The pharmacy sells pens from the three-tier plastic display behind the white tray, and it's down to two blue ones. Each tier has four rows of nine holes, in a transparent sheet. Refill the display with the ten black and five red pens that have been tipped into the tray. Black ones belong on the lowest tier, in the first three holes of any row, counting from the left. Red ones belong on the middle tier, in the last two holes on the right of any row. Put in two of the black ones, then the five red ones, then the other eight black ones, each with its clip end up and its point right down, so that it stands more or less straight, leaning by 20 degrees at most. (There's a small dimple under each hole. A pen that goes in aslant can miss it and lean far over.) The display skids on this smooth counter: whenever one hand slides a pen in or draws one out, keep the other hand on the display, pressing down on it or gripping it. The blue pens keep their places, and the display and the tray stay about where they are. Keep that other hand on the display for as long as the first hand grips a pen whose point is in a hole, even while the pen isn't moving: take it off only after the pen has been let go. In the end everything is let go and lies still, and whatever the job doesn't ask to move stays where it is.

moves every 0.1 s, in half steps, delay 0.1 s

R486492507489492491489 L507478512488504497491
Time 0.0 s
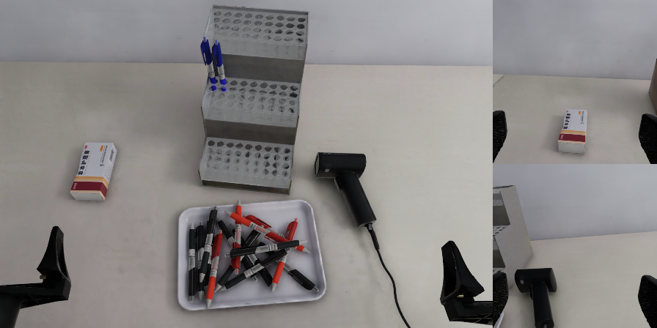C558 R578623300494512599599515504100 L424620304493511599600503507100

R475482511481482481489 L511458523476506493491
R465472516476476473484 L520442539467510490486
R461464520476474469488 L525440549463512488490
R461470522478474469484 L531448558463514488486
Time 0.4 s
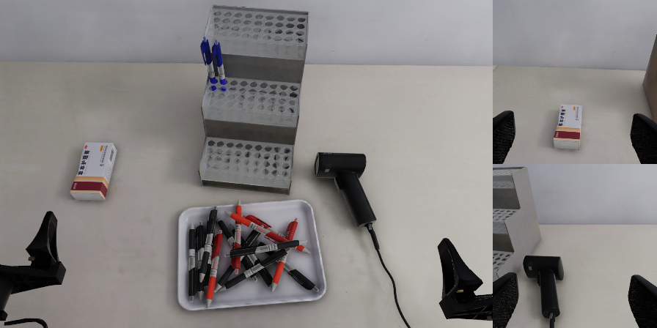C558 R574621302486523596599508512082 L426613308497525597600502503085

R461472524478474467488 L536456562465516486490
R473480518485480475494 L529472546475514489495
R475482517487482477489 L531478550477516489490
R471484520487480475489 L533478558475516489491
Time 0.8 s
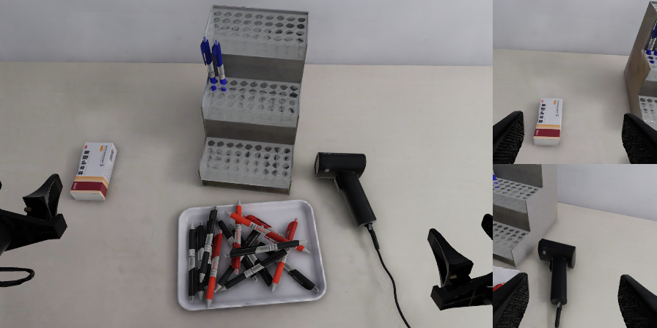C558 R567618305477538590596496526064 L432606318507543590600495494069

R475486519489482477494 L529478554477514491495
R471484520489480477489 L533482558479514491490
R467486522487478477489 L538486564477518491490
R469486522489480479494 L538488562479518491495
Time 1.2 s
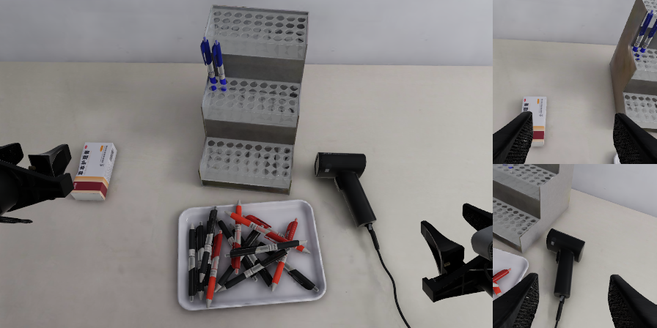C558 R563616308473549583592487537049 L436602328516553583599489488056

R465488522489478479489 L542492564481520489490
R463492522489478479489 L546496568481520487491
R463492520489478479495 L546496566481520487495
R463494520489478481489 L548502567481522487490
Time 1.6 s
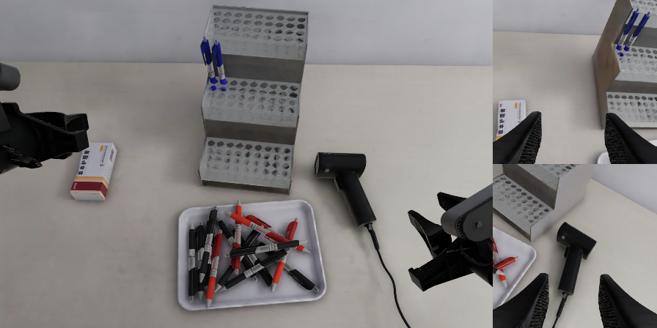C558 R557616311469558575585481549038 L442603340527562574596482480047

R461496520489478479490 L552504569483524487491
R461496520491478478495 L552506569483524487495
R459500520489478481495 L552512567483524487490
R461504522489478479495 L554516567485524485490
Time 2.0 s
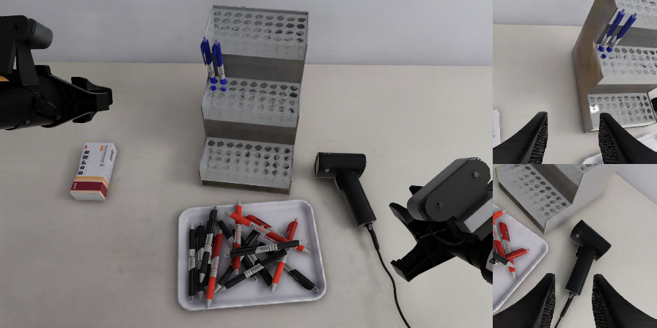C558 R551616314467566568577478559027 L448604351538566565593474472036

R461508520489478479500 L554518565485524485495
R459512518489478479500 L556522565487526485490
R461516516489478479500 L556526563489526485491
R463518516489478477500 L555528559489526483495
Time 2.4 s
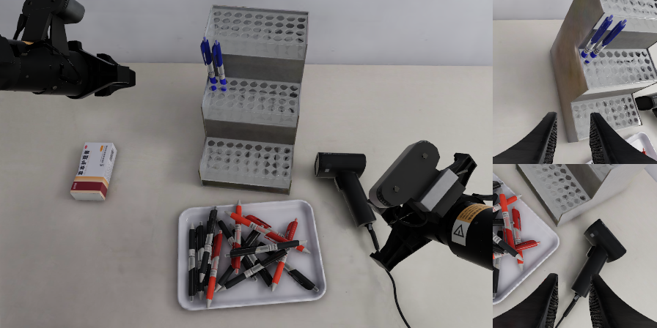C558 R544619317467575557567475570024 L455608362550568554586465464022

R461518516491478476500 L555532557489526481490
R459520516491478476500 L555534555491528480490
R461522514491478478500 L555536551491528480495
R461524514489476479500 L559540547493528480495
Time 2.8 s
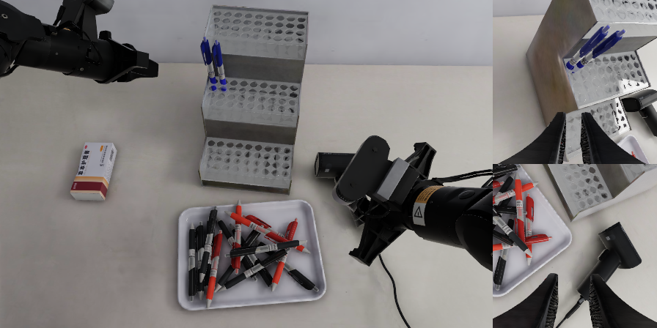C558 R537623318470583548555474579024 L463615373562566542578455456011

R459528512489476477500 L560542543493528480500
R461526510491476478500 L556538533495526480500
R456532506489476479500 L565534520497520484496
R454536507489472475500 L577530510497516486500
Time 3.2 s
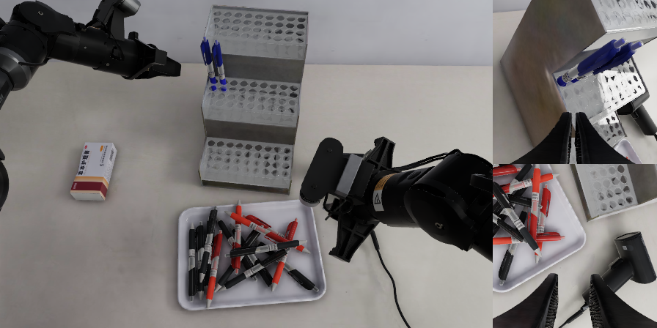C558 R530629320475590536540475588024 L471625381574561530566445449000

R462528506491478478500 L568520502499512490500
R460534504491476476500 L570514496502508492500
R454544503489472475500 L572512494502504494500
R446554499486466471500 L552508497
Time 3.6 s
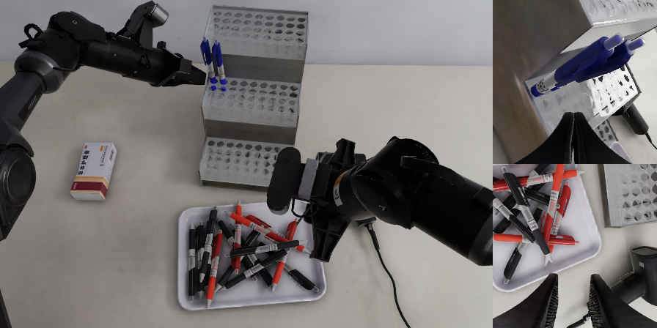C558 R522636320482595526524478595024 L483629381577558525561443446000

R446560495484464471500 L532506498
R451558491484466471500 L512502501
R459552490487472475500 L504500504
R467542492491476478500
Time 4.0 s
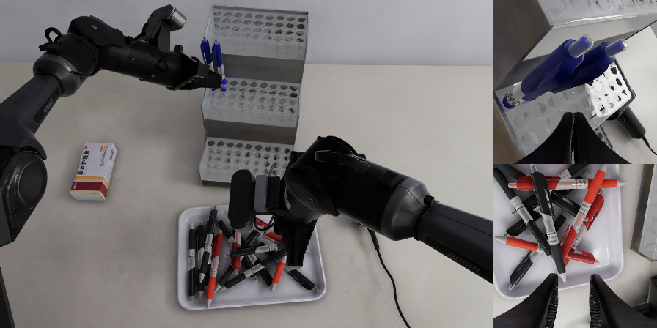C558 R514646318492598515506485599024 L487630380578558524560442445000

R482524497495484486500 L502498502
R486520499497486488500
R488518499497488490500
R486518499497488490500
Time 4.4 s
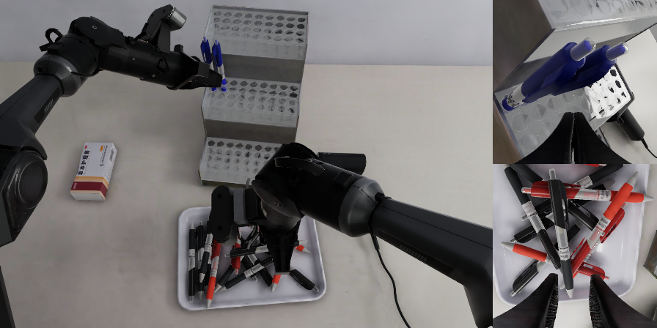C558 R510651317498599511496489599024 L487630380578557525560442445000

R488516499497488490500
R492512498497490490500
R492512498498490492500
R492512500498490492500
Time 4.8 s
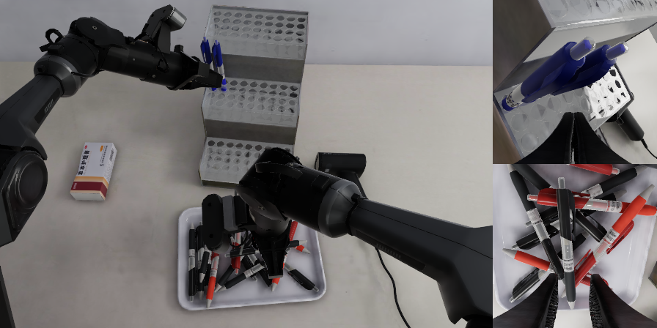C558 R508655316502600508491492599024 L487630380578557525560442445000

R492512500498490492500
R494506500500492494500
R498502502500494496500
hold
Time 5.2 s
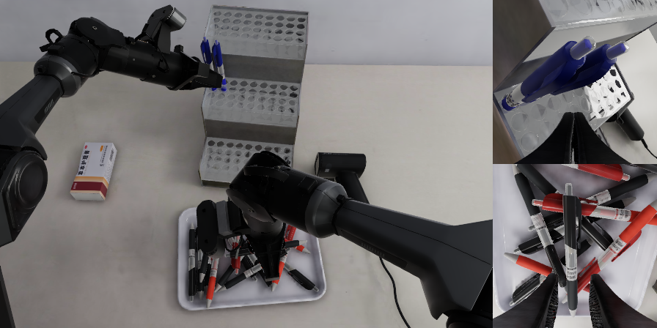C558 R507657315503600507487494599024 L487630380578557525560442445000

R500498504
R500498504
R502496504
R502498504
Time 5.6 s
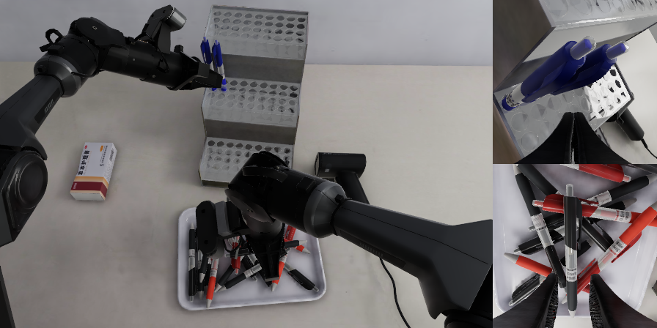C558 R507657315504600506486494599024 L487630380578557525560442445000

hold
hold
hold
hold
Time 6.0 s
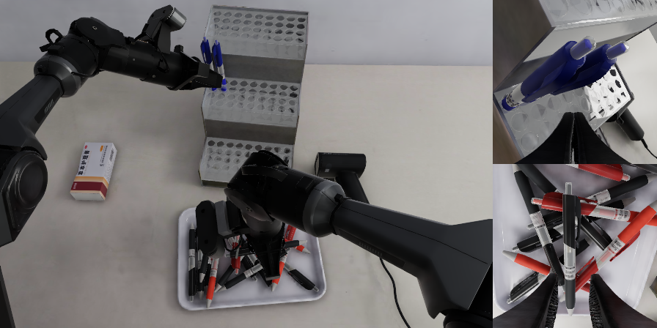C558 R507656315504600507485494599024 L487630380578557525560442445000

R500520500496500494500 L496514500
R502542498493500490500 L494528498
R504552498491498488500 L492536498
R504554498493498488500 L492538500
R502542500496500494500 L494532502
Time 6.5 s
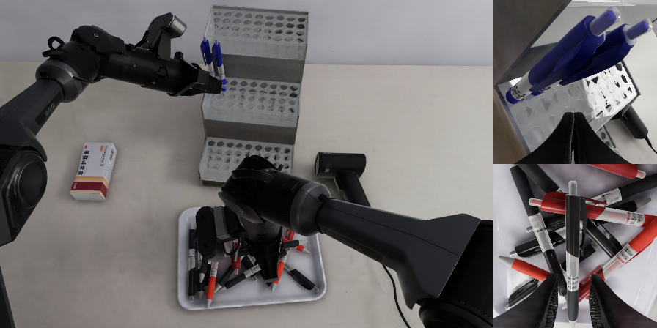C558 R507664315511599502485499599024 L487634379578557525560442445000

R500534500 L494528502
R498526502 L496522502
R500526502 L496522502
R502520500 L498522502
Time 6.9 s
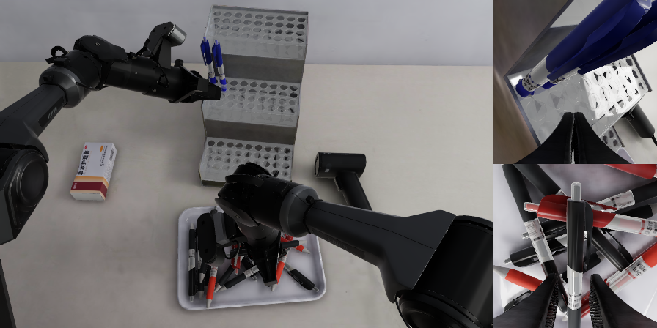C558 R508668315512599501484500599024 L486637379578557525560442445000

R502512498 L498522502
R502508498 L498522502
R504508498 L498524500
R504508498 L496524500
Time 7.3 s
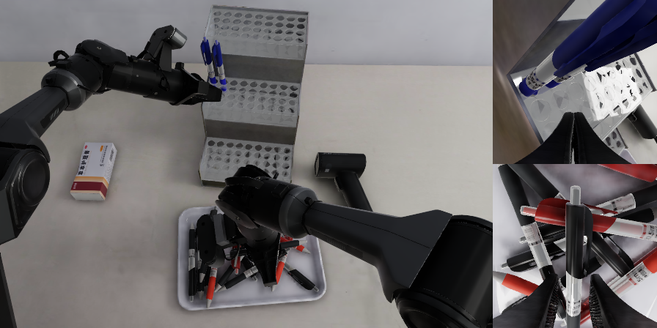C558 R507669315512599502484500599024 L487638380579556526559442444000

R504508498 L496522500
R504508496 L496524498
R504506496 L496524498
R506506494498500496476 L496524498
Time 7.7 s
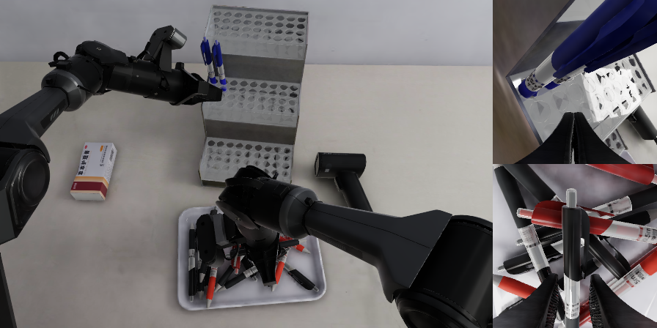C558 R507670316510599503484499599024 L487638380579555526559442444000

R506504494498500496476 L496524498494500504500
R502498498500500498488 L496522498
R502498500500500498488 L496520500
R502498500498500498488 L496520500
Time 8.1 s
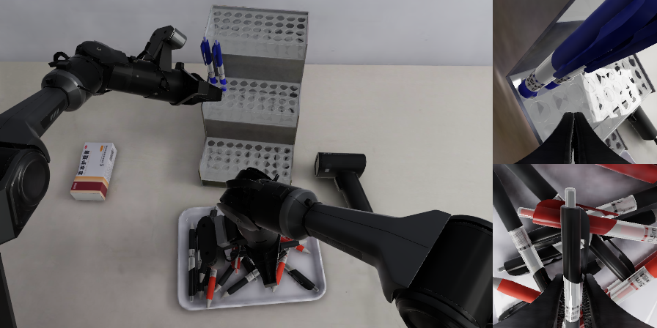C558 R507670315511599502484499599013 L487638380579555526559442444000

R502486500 L496518498
R500474500 L496518498
R496474502 L498516498
R490468505 L498516498
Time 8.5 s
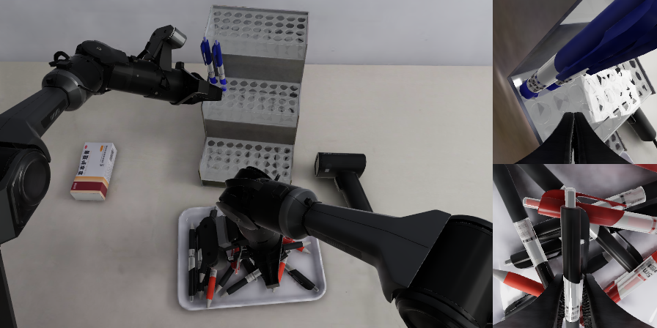C558 R509669314514599500485502599013 L487638380579555526559441445000

R488464507504500506490 L496516498
R486462509504498508490 L496516498
R486462509504498508490 L496516498
R486462509504498508490 L498516498
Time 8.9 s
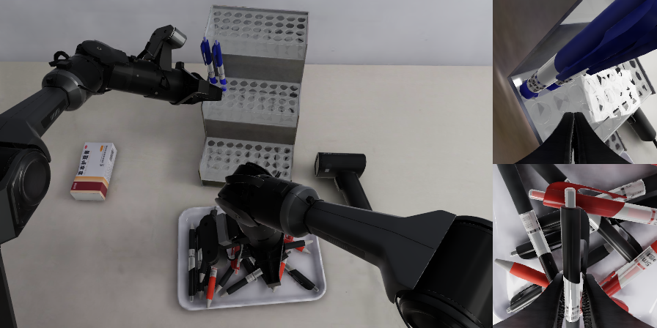C558 R509667314515599500485503599013 L487638380579555526559441445000

R486462507504498508490 L498516498
R486466507504498508490 L496516498
R486472507504498508490 L496516498
R486476507504498508490 L498516498
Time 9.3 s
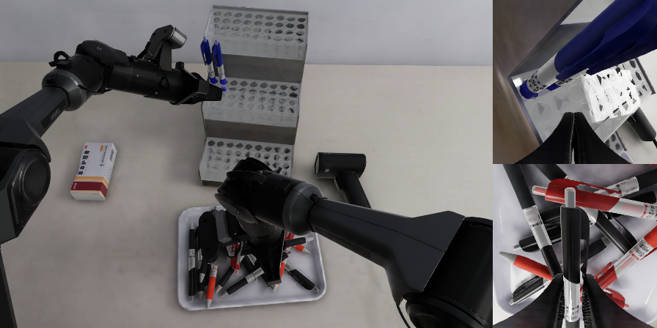C558 R510664314515599500485502599013 L487638380579555526559441445000

R486480507504498508490 L498516498
R486480507504498508490 L496516498
R486480507504498506490 L498516498
R486480507504498506490 L498516498
R488484507502498506490 L496516498
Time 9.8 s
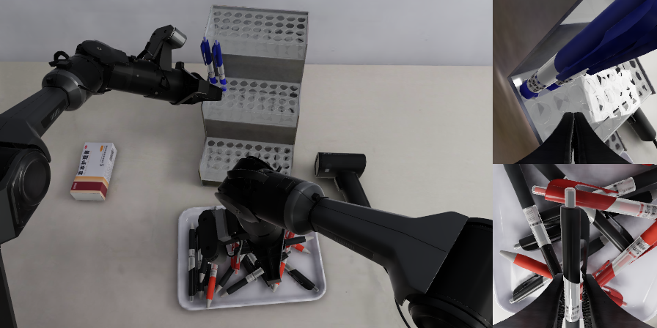C558 R509663315514599501485501599013 L487638380579555526559441445000

R492490504 L496516498
R494496502 L498516498
L496516498
L496516498
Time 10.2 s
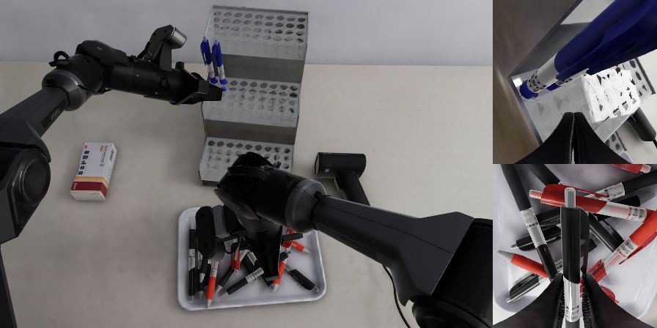C558 R508661315512599502484500599013 L487638380579555526559441445000

L498516498
L498516498
R478494499503504516490 L498516498
R454486501508506530490 L496516498
R436476502512510541490 L496516498
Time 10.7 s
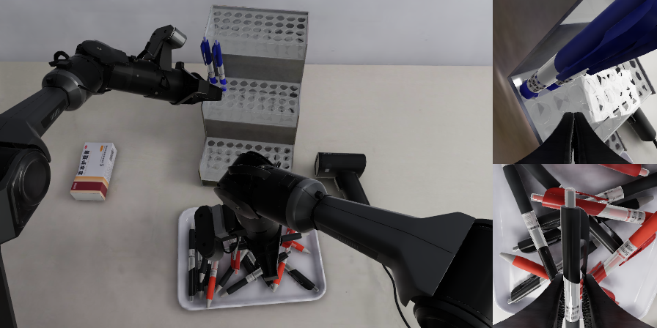C558 R506660315507600503485498599013 L487638380579555526559441445000

R430472504515512545490 L498516498
R432466504513514547490 L498516498
R434462504513514547490 L498516498
R436456506513514547490 L496516498
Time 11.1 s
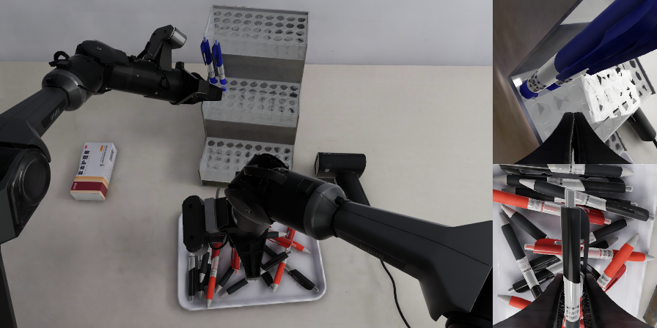C558 R495655316482598511493488599013 L487638380579555526559441445000

R440452507513516545490 L496516498
R440452509511518545490 L498516498
R443454511511520545490 L498516498
R443464517509522546490 L496516498
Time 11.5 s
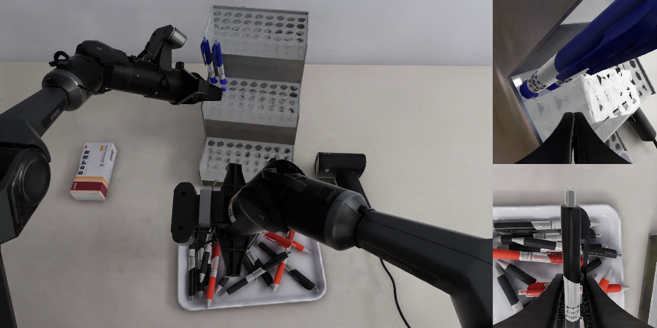C558 R487648317463591518503482598013 L487638380579555526559441445000

R443472523507524546490 L498516498
R448474531507526546490 L498516498
R452474533506528544490 L498516498
R462474536508530542490 L496516498
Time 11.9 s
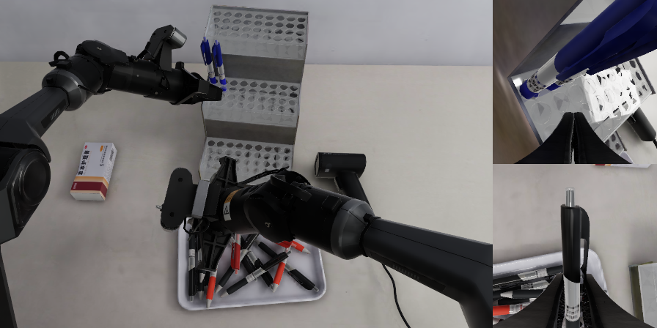C558 R477643322443577529522480595013 L487638380579555526559441445000

R468474540508532542490 L496516498
R478476543508532540490 L498516498
R484476545508534540490 L496516498
R495478546508534538490 L496516498
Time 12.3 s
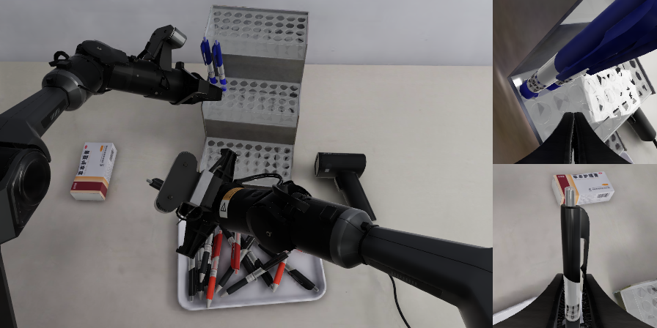C558 R473638327435563541540482590013 L487638380579555526559441445000

R503478548508536536490 L496516498
R513478549510536533490 L498516498
R521478551512538533490 L498516498
R525484555514538529490 L496516498
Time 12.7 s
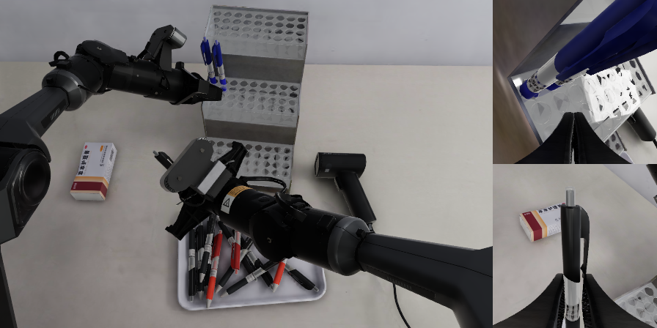C558 R474633336434546559561488578013 L487638380579555526559441445000

R527490557512540529490 L496516498
R531504560512542527490 L498516498
R534514564513544525490 L498516498
R540520562515544521490 L496516498
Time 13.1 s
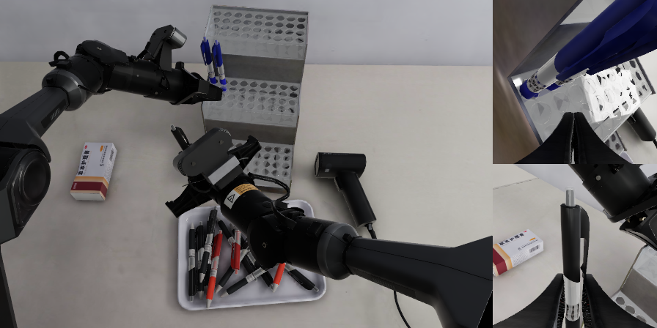C558 R478632346443532576579494562013 L487638380579555526559441445000

R543520560517544521490 L496516498
R549516555519544521490 L498516498
R555512551521544519490 L496516498
R557512545521542517490 L498516498
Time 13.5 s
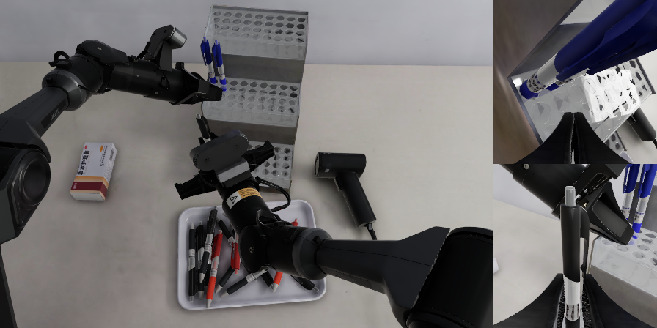C558 R485637355461521590591497541013 L487638380579555526559441445000

R554512541521538513490 L498516498
R536506528517526509490 L496516498
R520506531510516505490 L498516498
R510504533508510504490 L496516498
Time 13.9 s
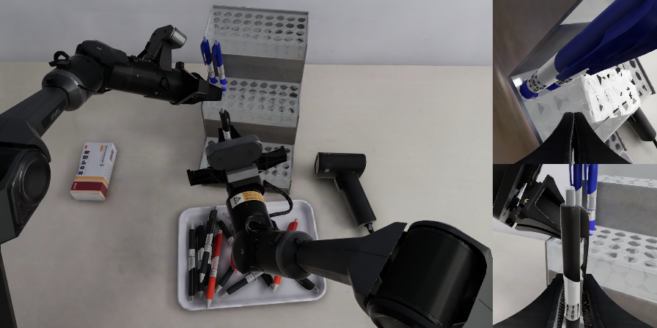C558 R491639360475512596597499526013 L487638380579555526559441445000

R504506534506508502490 L496516498
R510506532506508502490 L498516498
R508506528506506500490 L498516498
R507504526506504500490 L496516498
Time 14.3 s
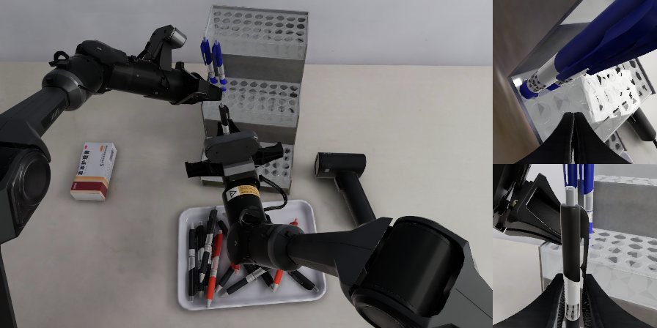C558 R490641364477511597597501523013 L487638380579555526559441445000

R505502524 L496516498
R503500524 L496516498
R501500522 L498516498
R499502518 L498516498
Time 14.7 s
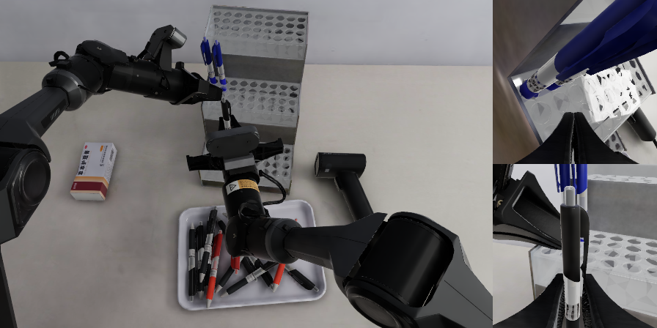C558 R491641367478510597598502522013 L487638380579555526559441445000

R499504512 L496516498
R500504508 L496516498
R500502504 L498516498
R500502504 L498516498
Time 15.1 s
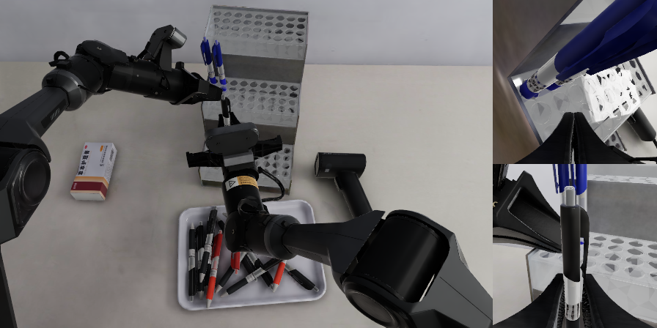C558 R491641369479509597598502521013 L487638380579555526559441445000

R500502504 L498516498
R500502504 L496516498
L496516498
L498516498
R502496502 L498516498
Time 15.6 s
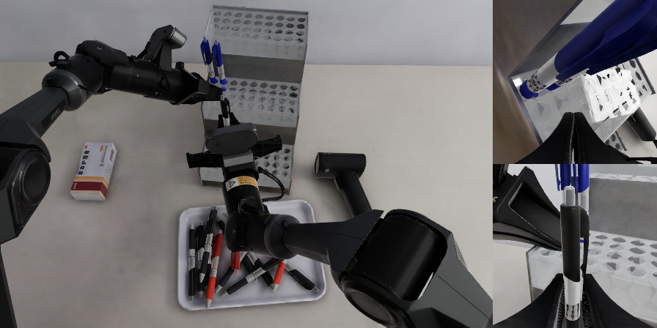C558 R490642369478509597597500522013 L487638380579555526559441445000

R502496500 L496516498
R502496500 L498516498
L498516498
L496516498
